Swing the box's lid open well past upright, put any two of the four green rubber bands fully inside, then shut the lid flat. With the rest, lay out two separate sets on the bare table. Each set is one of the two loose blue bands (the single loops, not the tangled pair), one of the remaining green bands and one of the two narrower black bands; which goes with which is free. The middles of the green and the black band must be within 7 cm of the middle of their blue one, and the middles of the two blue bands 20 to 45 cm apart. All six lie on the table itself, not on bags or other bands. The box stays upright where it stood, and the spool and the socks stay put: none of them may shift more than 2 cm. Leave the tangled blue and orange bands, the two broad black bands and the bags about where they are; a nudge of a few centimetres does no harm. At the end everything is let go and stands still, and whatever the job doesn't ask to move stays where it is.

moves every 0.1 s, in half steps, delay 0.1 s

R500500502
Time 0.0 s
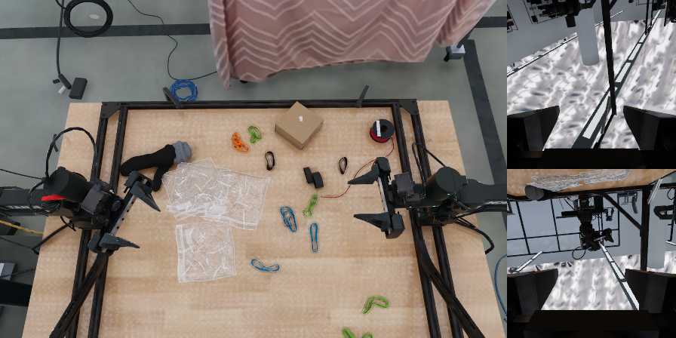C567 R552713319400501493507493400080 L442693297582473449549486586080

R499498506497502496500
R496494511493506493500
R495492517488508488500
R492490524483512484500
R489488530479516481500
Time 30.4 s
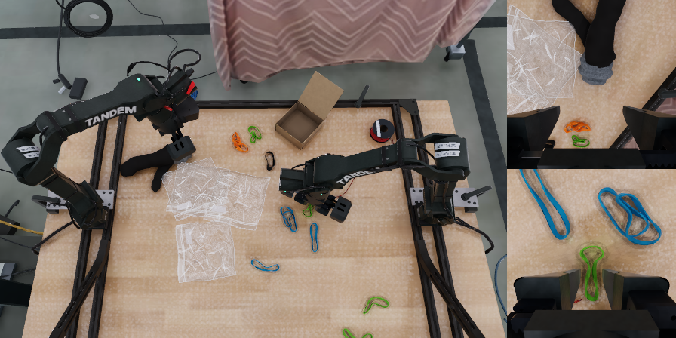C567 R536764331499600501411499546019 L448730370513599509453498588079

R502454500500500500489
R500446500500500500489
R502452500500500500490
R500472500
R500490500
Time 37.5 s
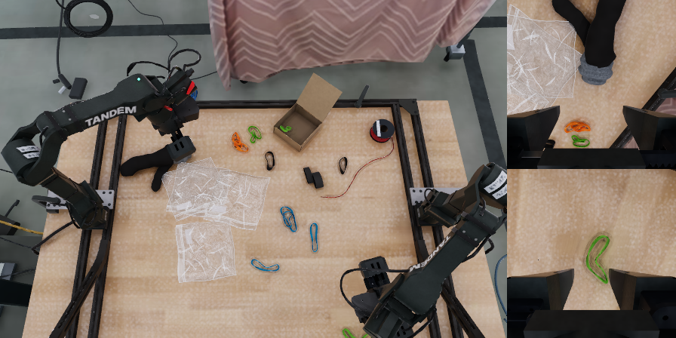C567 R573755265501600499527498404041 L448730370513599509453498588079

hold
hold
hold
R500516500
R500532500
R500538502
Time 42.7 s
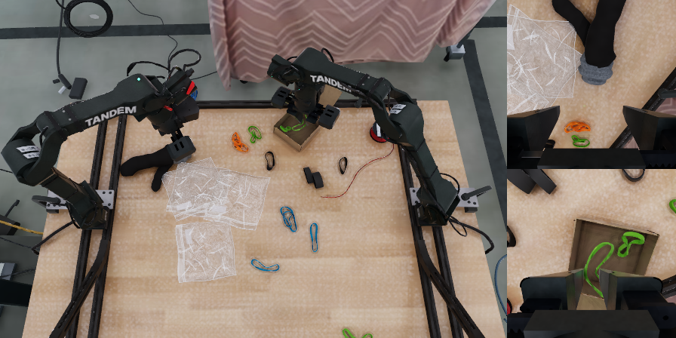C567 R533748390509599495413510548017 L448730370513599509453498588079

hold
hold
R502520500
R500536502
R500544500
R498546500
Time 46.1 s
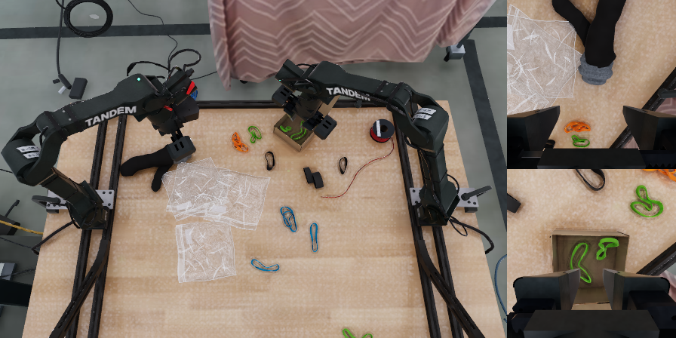C567 R526748390484598512423480561026 L448730370513599509453498588079

R485532505508508513500
R485544508503502504500
R485544510
R491542506
R493532505
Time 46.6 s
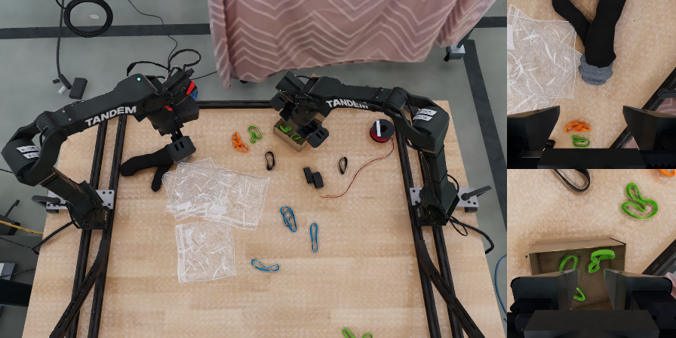C567 R523756392478596518428471564029 L448730370513599509453498588079

R494526503
R498514502500500500471
R498504500500500500471
R500500500500500500483
R500500500500500500487
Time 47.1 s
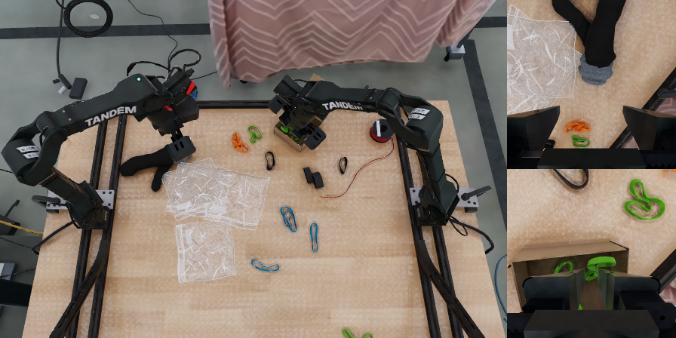C567 R522760393477596518429471564014 L448730370513599509453498588079

R500502500500500500487
R502502500500500500488
R507502505505502495490
R512502512510502488490
R517500519514504484490
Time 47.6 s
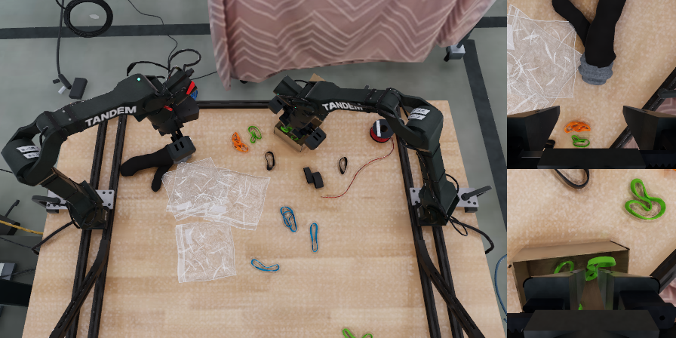C567 R522760393479596520428471563014 L448730370513599509453498588079

R518500521514504484490
R512500514511502490490
R508498511509502492490
R510498511509502491490
R508496511509502491490
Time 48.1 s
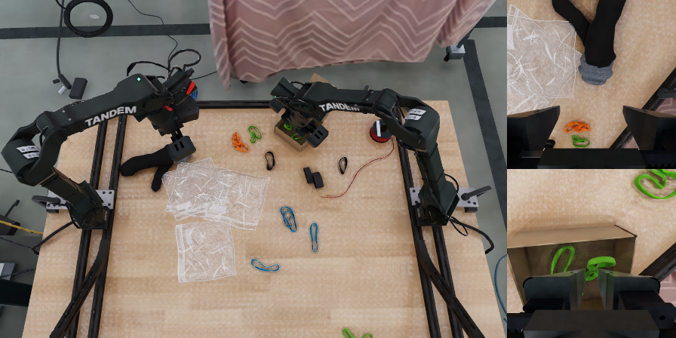C567 R526761397490595529426473562014 L448730370513599509453498588079

R508498511507502493490
R503500508
R503500508503502495490
R503498508505502495490
R508496509507502493490
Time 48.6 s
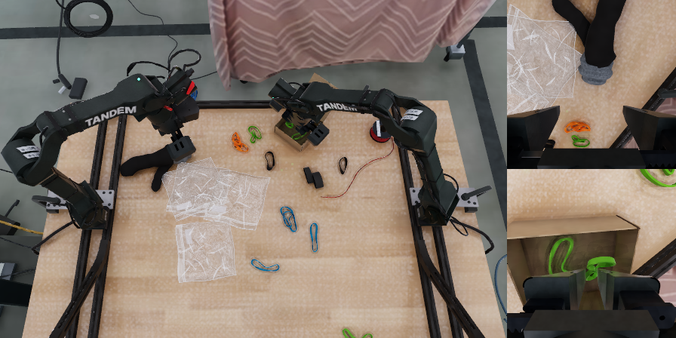C567 R528761399496594534425475562014 L448730370513599509453498588079

R505498505
hold
hold
hold
R498500500500500502514
R498500500500500502512
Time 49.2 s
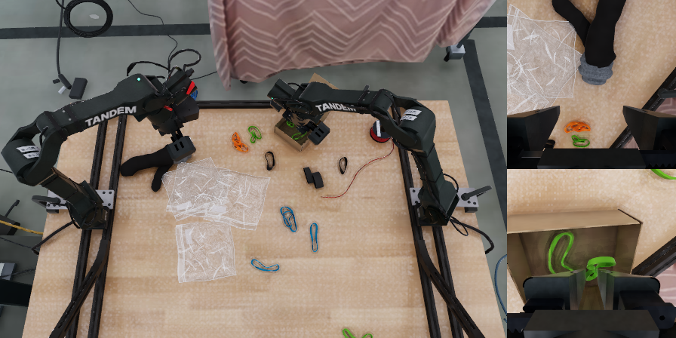C567 R529760400499593536425475561014 L448730370513599509453498588079

R502500500500500500509
hold
hold
hold
R501482494
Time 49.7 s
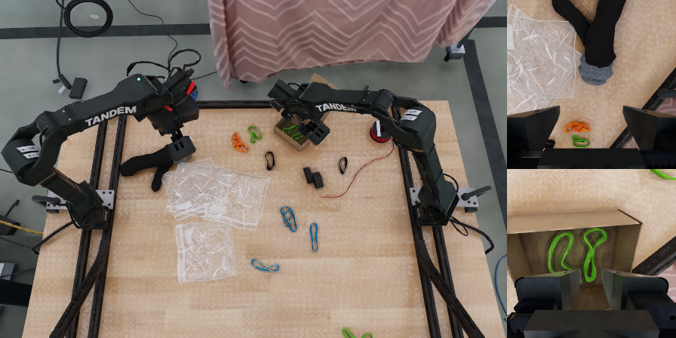C567 R529760399498593536425475561024 L448730370513599509453498588079

R499460484
R502440477492498503500
R508434474485498505500
R509440478477498508500
R509448482471498509500
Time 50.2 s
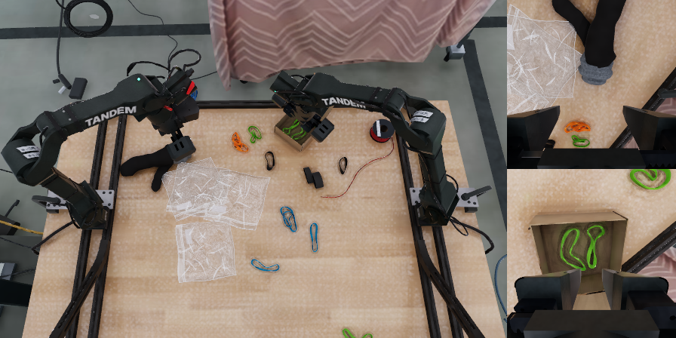C567 R529749395496596529425478563024 L448730370513599509453498588079

R510464488477498506500
R507472491483498505500
R503488493492500501500
R500496500
hold
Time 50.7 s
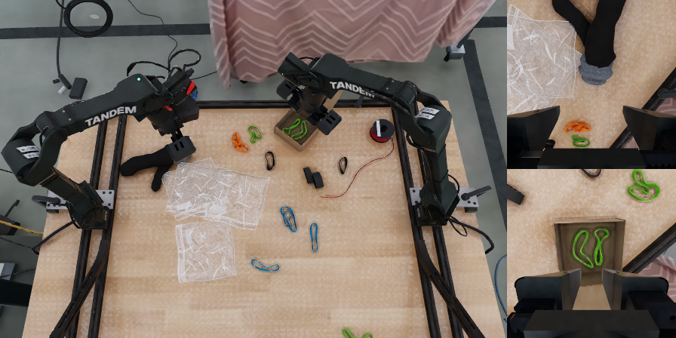C567 R531742393492599514426485565024 L448730370513599509453498588079

hold
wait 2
R512492514497500505500
R523482527494500511500
R530476536492502513493
R530476536492502513493
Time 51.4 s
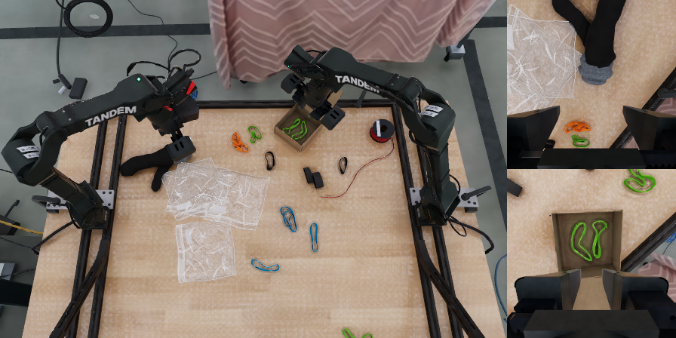C567 R534740396488599512427483566023 L448730370513599509453498588079

R528474536492502515492
R530472536492502515495
R530474536492502513494
R530476536492502513500
R530474538492502513500
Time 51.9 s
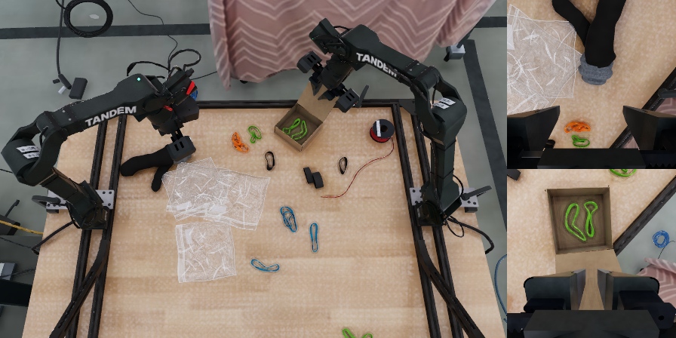C567 R541734406476597505431479570012 L448730370513599509453498588079

R530474538492502513500
R530478538492502513495
R530482538490502516495
R530496538488500516493
R530510538486498514500
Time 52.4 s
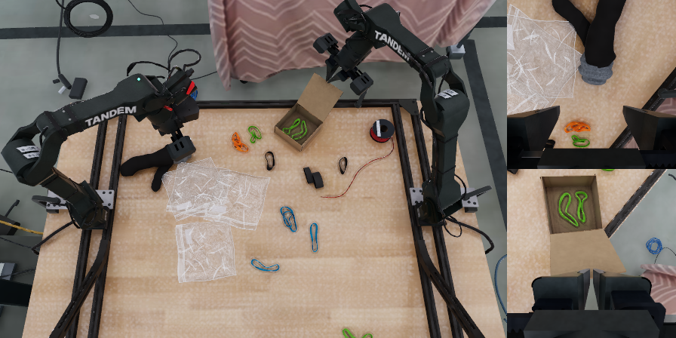C567 R549729415464593499436476573001 L448730370513599509453498588079

R525530532486496512500
R520538525488494512500
R505542507491496509500
R493536493493498507500
R480510477
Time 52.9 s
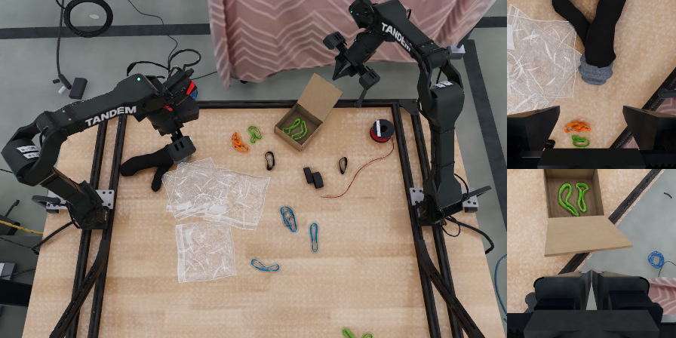C567 R554737420455589488436477573000 L448730370513599509453498588079

R475480470
R470466466502500500500
R470470464504500497500
R468478463503502495500
R465482461505502495500
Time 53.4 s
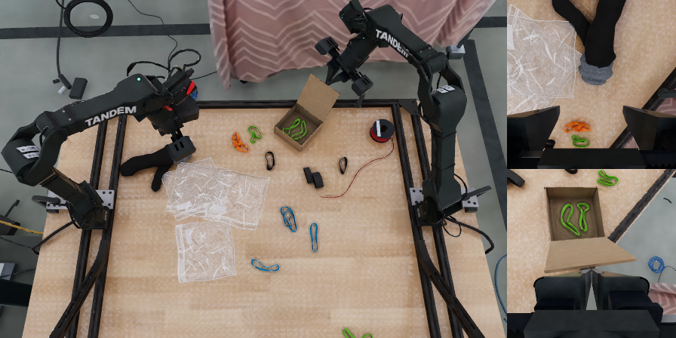C567 R547732413455589488436477573000 L448730370513599509453498588079

R465486461507504495500
R465492461507504495500
R465500459507504493500
R465504459507502493500
R465510461509502492500
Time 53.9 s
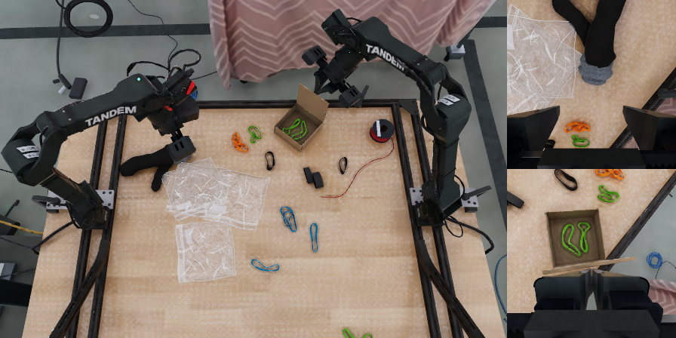C567 R538730403460592495436476573000 L448730370513599509453498588079

R465514461509504492500
R468522463509504492500
R468526465509504492500
R471530468509504492500
R473534470509504492500
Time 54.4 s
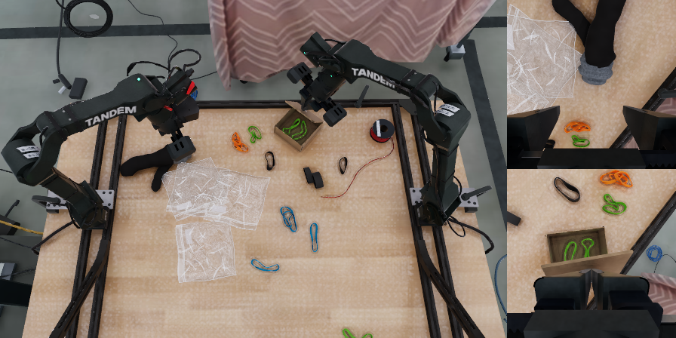C567 R529735394467594503436475573000 L448730370513599509453498588079

R475540474509504492500
R478544479509504492500
R483548482507504493500
R488548486507504493500
R492538491505502495500
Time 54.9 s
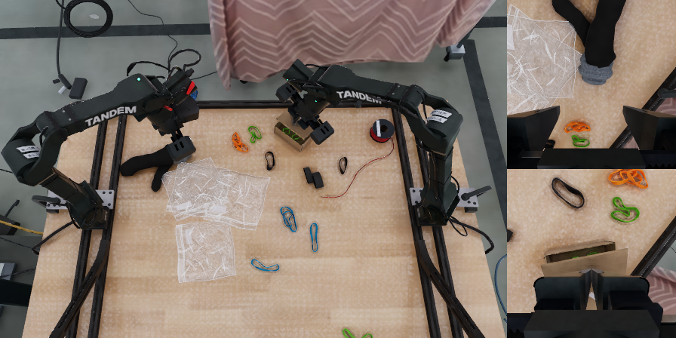C567 R524746388473596511437474573000 L448730370513599509453498588079

R495526495
R497518496
R498520498
R500512500
hold
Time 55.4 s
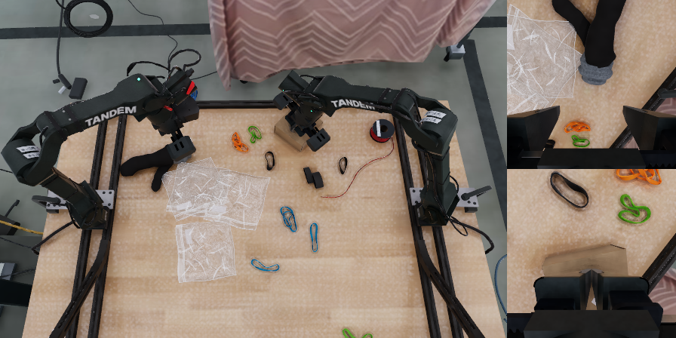C567 R523751387474596514437473573000 L448730370513599509453498588079

R502488498500500498525
R502472498500500498525
R500466500500500500538
R500468500500500500522
R498480500500500500512
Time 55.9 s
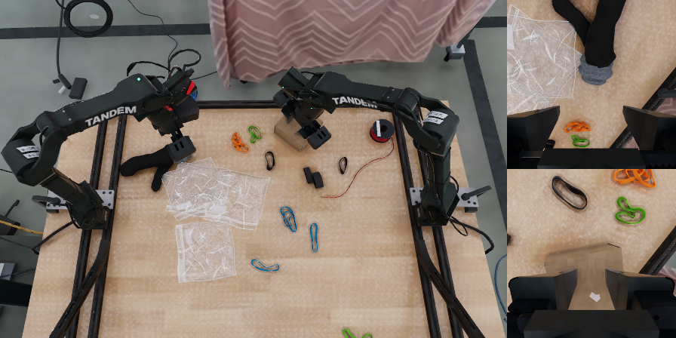C567 R523747387475596513436474573037 L448730370513599509453498588079

R502494500
hold
hold
hold
hold
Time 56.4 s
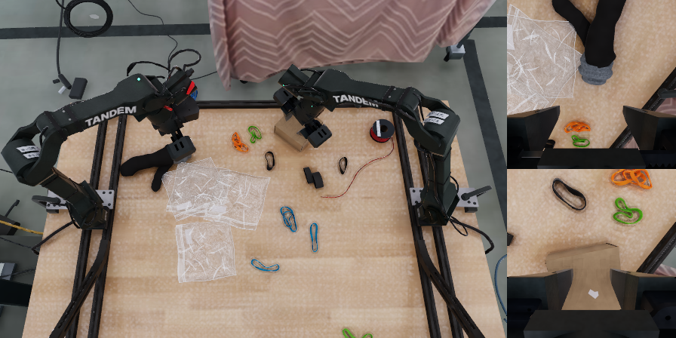C567 R523745387476596513436474573044 L448730370513599509453498588079

R504500497500498500500
R520506489501490496500
R543512477502478489500
R563520464501468484500
R578524455501460480500
R589526449498456478500
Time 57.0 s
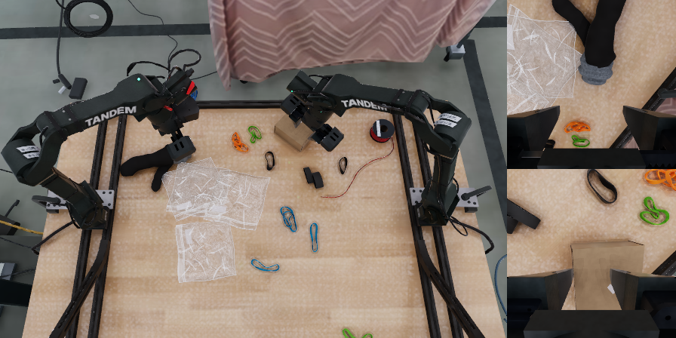C567 R533748381481598510424479561044 L448730370513599509453498588079

R594528444498452478500
R594528444497454480500
R587526448495456483500
R576522453495462485500
R559518462496470488500
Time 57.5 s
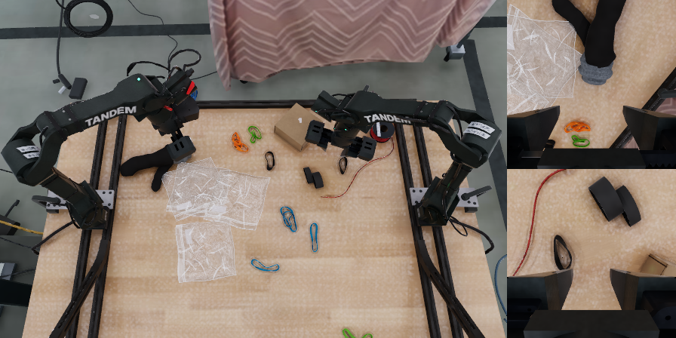C567 R555754368495600502404494527044 L448730370513599509453498588079

R537510476497482492500
R515504492498492498500
hold
hold
hold
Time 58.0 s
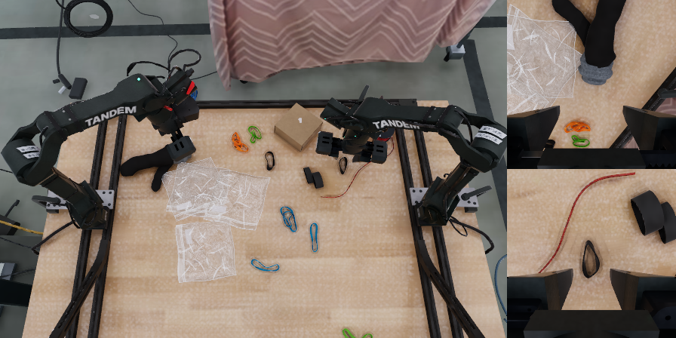C567 R561755364498600500401498517044 L448730370513599509453498588079

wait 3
R500516500
R500532500
R500536500
R500532500
R500524500
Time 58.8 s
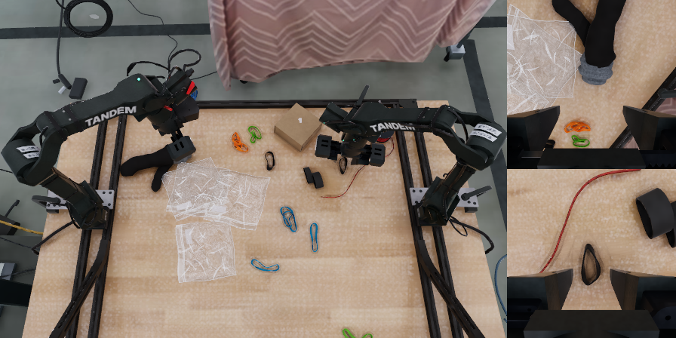C567 R561760364498600500401498516044 L448730370513599509453498588079

R500516500
R500508500500500500460
R500504500500500500460
R500500500500500500469
R500500500500500500477
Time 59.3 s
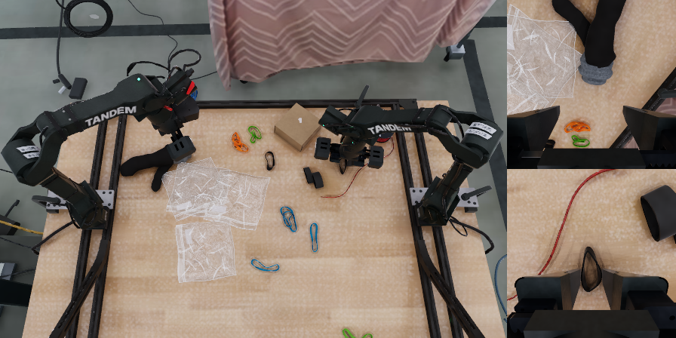C567 R561763363498600500401498516024 L448730370513599509453498588079

R498500500500500500477
R500500500500500500478
R500484500
R500470500
R498452502
R500444500
R500452500
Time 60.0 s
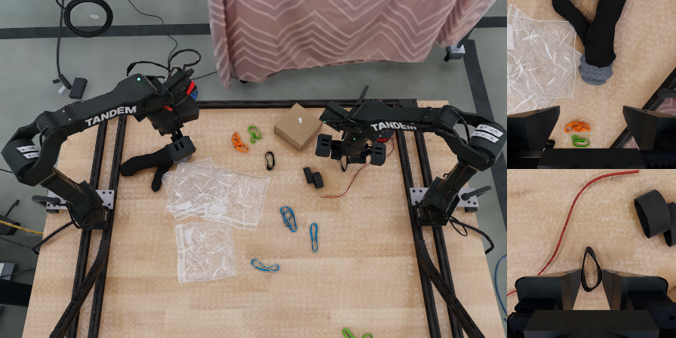C567 R561757363498600500401498516024 L448730370513599509453498588079

R500466500
R500484500
R498494500
hold
hold
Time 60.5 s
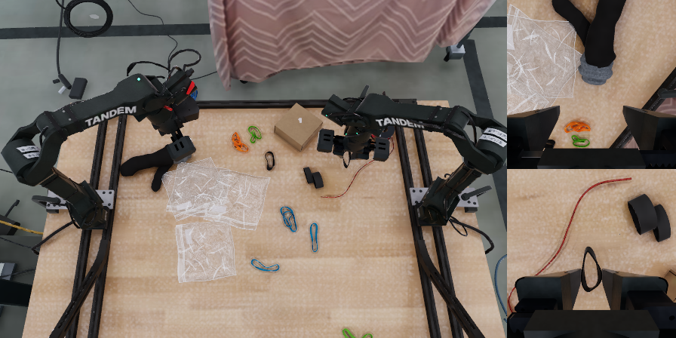C567 R561751363498600500401498516024 L448730370513599509453498588079

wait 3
R494498499500496500490
R475494494500484500490
R447488486502468500490
R421484472502452500490
R400482457500440500490
R387484439500428500490
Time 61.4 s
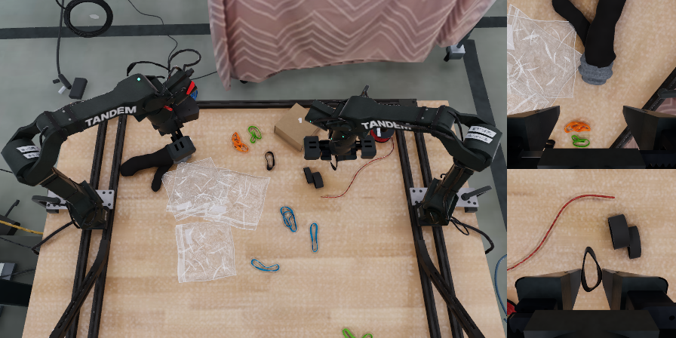C567 R549749359498600500400498491024 L448730370513599509453498588079

R382486420500420500490
R380488398502416500490
R388492380502416500490
R399496364502416502490
R416502357500418500490
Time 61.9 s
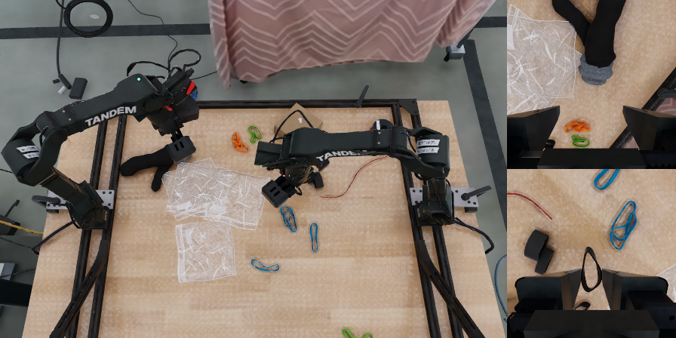C567 R520746335499600499430498428024 L448730370513599509453498588079

R435504359500424500490
R453506370500434500490
R469506385502444502490
R480506414500458502490
R492504449500474500490
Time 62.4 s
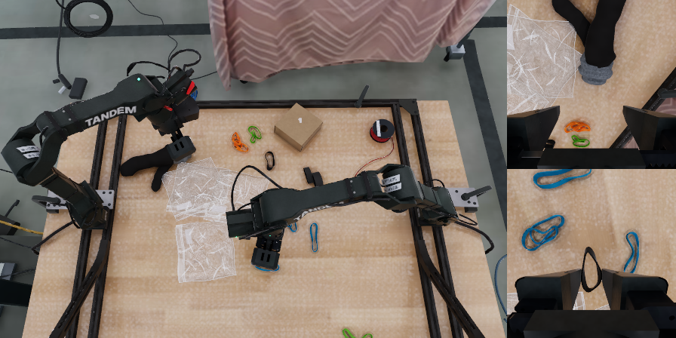C567 R507748302499600498482498402024 L448730370513599509453498588079

R497502480500490500490
hold
hold
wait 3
R500522500
R500542500
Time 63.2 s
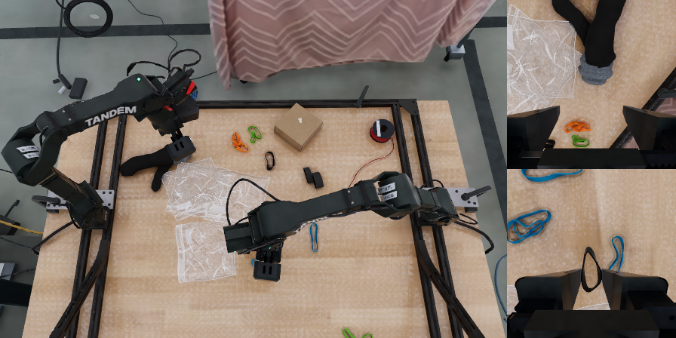C567 R506749298499600498490498401024 L448730370513599509453498588079

R498554500
R498554500
R498532500
R500524500
R500524500
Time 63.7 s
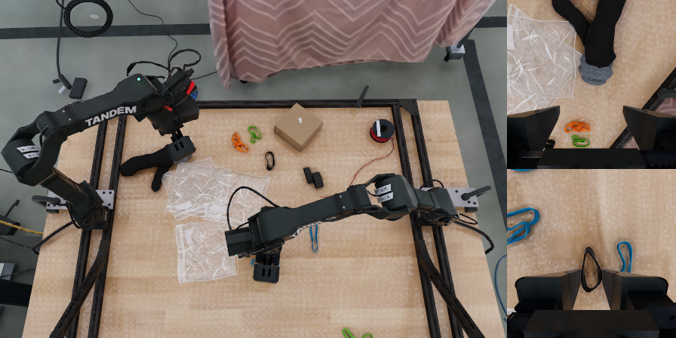C567 R506760298499600498490498401024 L448730370513599509453498588079

R500518500500500500514
R500508500500500500509
R498500500500500500507
hold
hold
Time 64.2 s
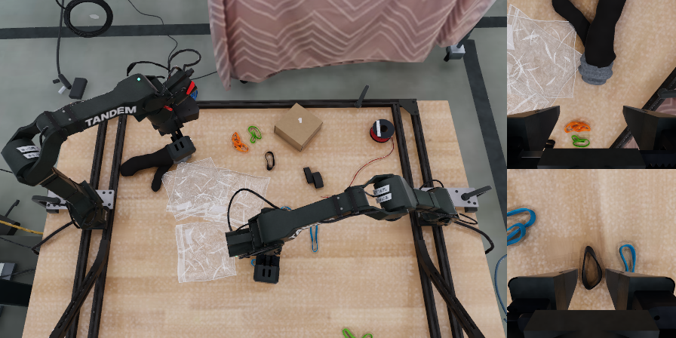C567 R506762298499600498490498401032 L448730370513599509453498588079

hold
R502482502
R502464500
R500458500500500500507
R500464500500500500507
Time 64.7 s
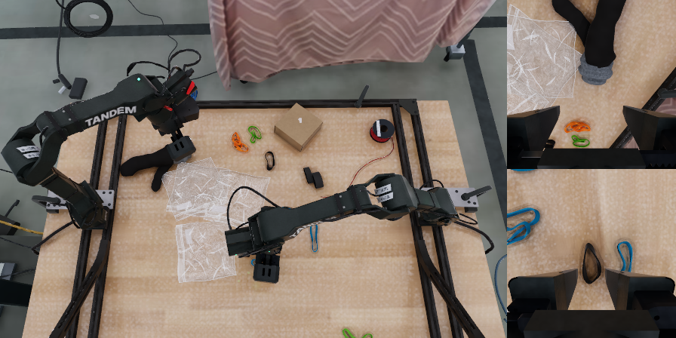C567 R506758298500600498490498401033 L448730370513599509453498588079

R498480498500500500505
R500494500
hold
hold
hold
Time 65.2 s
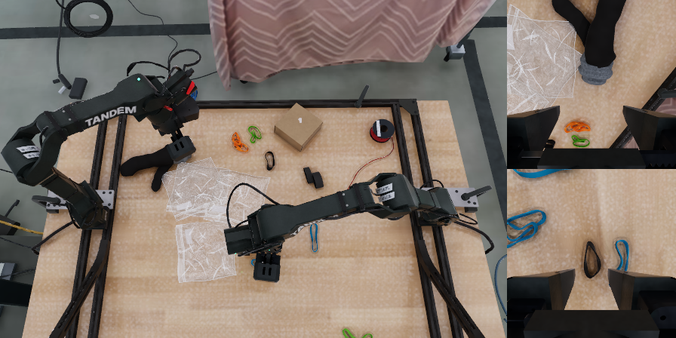C567 R506755298500600498490498401039 L448730370513599509453498588079

hold
R504500487
R519500452
R544500410
R571498373
R596500355
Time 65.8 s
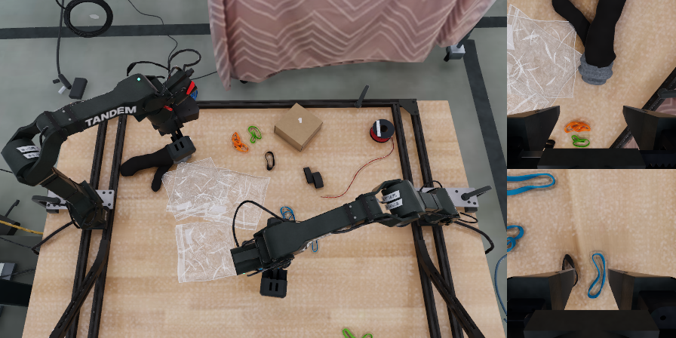C567 R512755286500600498490498401039 L448730370513599509453498588079

R618500351498500500500
R636502361
R644502378498500498500
R642502400
R628502427
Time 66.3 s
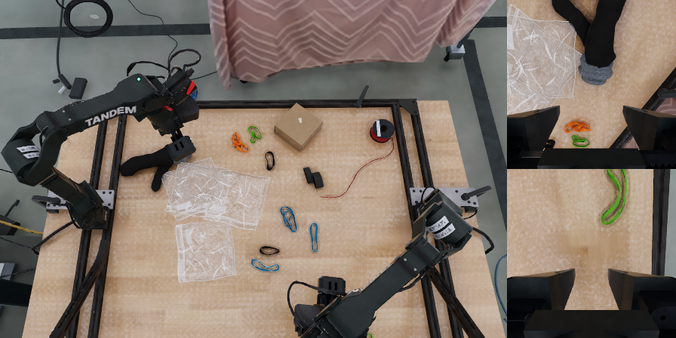C567 R543755251500600498490498400039 L448730370513599509453498588079

R602502451
R563502474
R523502492
hold
hold
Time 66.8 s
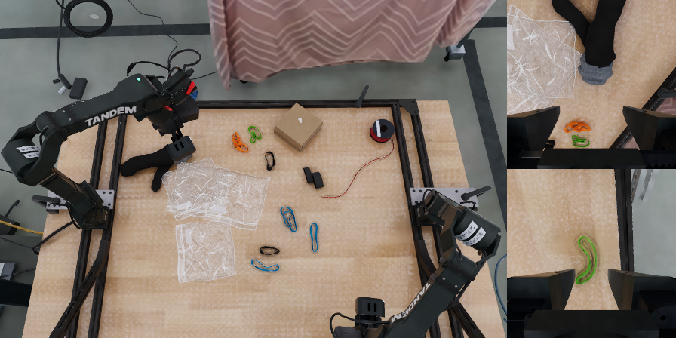C567 R561755242500600498490498401039 L448730370513599509453498588079

hold
hold
R500514500
R500532500
R500538500
R500534498
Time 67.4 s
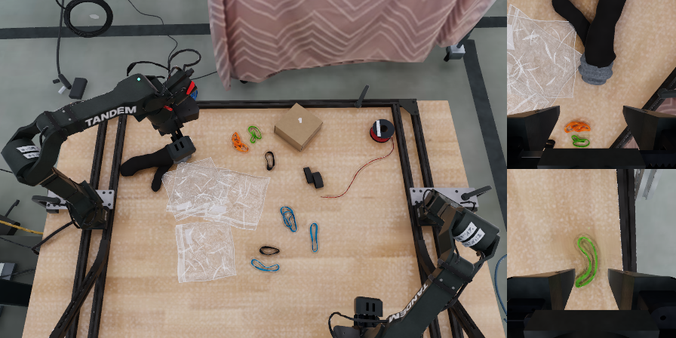C567 R561759242499600498489498401039 L448730370513599509453498588079

R500524498
R500516500
R500508500500500498462
R500504500500500498462
R500502500500498500475
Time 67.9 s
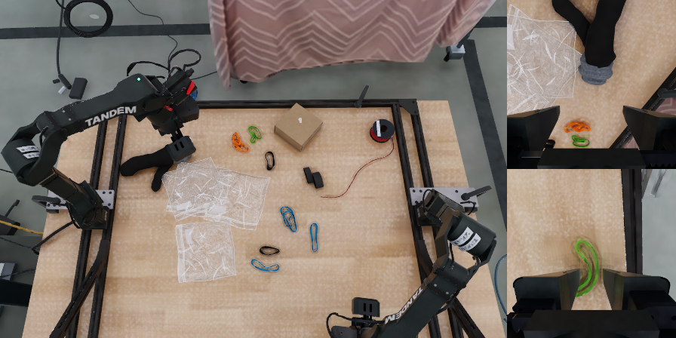C567 R561763242500600498490498401018 L448730370513599509453498588079

R500500500500498500492
R502500500500500500492
R500500500500500500492
R500482500
R500462500
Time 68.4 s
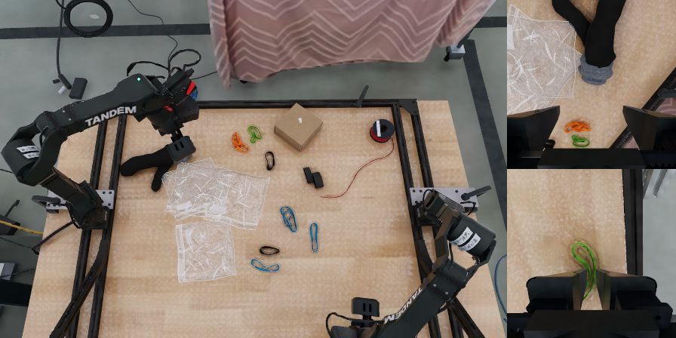C567 R561763242500600498490498401009 L448730370513599509453498588079

R500456500
R500462502
R500478500
R500492500
hold
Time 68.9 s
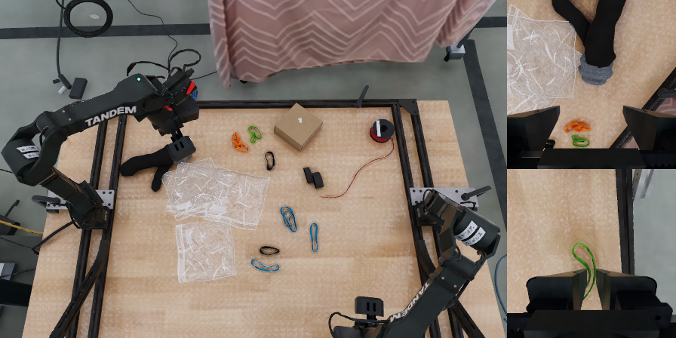C567 R561755242500600498490498400009 L448730370513599509453498588079

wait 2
R484500503
R438496508498504502492
R382494521497510505492
R335494547495512507492
R313496575495514509492
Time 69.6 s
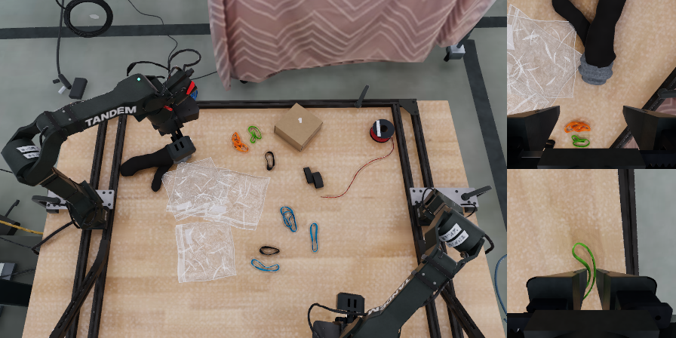C567 R545755246498600496486496401009 L448730370513599509453498588079

R315498599497512509492
R336502612499512508492
R373502605499510508492
R424502571499506504492
R472502529
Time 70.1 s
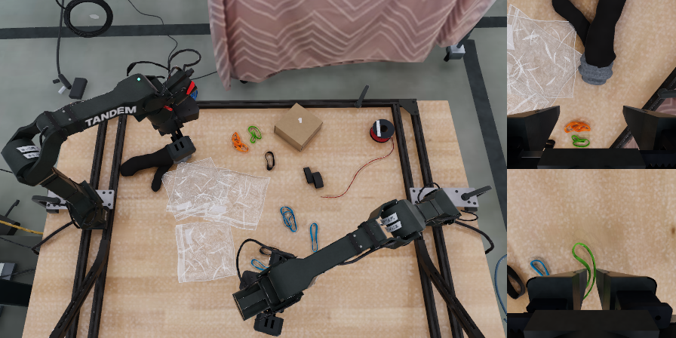C567 R506755270491599494476492403009 L448730370513599509453498588079

R496500503
hold
hold
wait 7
R498514500
R498532500
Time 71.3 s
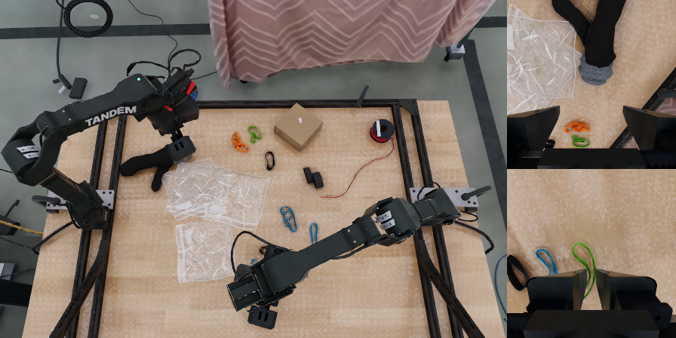C567 R504756272491599494476492403009 L448730370513599509453498588079

R500536500
R500526500
R500514500502500500514
R500506500502500500509
R500500500500500502506
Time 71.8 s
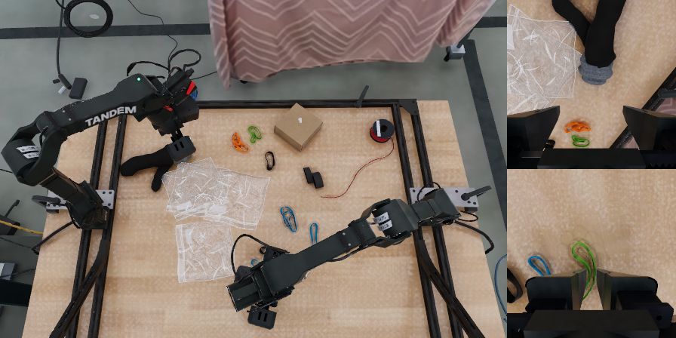C567 R504762272492599494476492403015 L448730370513599509453498588079

hold
hold
hold
R500482500
R500466500
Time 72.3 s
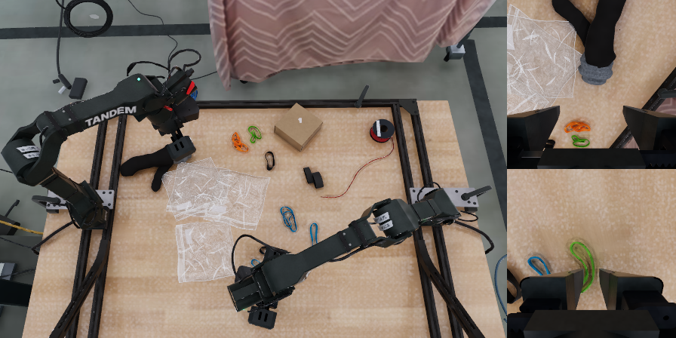C567 R504761272491599494476492403018 L448730370513599509453498588079

R500462500500500500518
R502468500500500500518
R500484500500500500511
R500494500
hold
